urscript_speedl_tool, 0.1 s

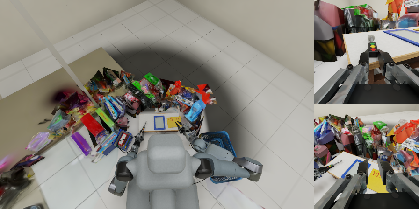R 173 1282 495, -49 37 79, 85 0 53, 20. L -153 1514 509, 31 11 94, 95 -1 -31, 17. Camera 1647, 0 88 47, 100 1 0

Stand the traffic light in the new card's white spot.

speedl(in_tool([0.000, 0.000, 0.000, 0.00, 0.00, 0.00]), a=5) # right
rq_move(203) # right
speedl(in_tool([0.000, 0.000, 0.000, 0.00, 0.00, 0.00]), a=5) # left
rq_move(227) # left
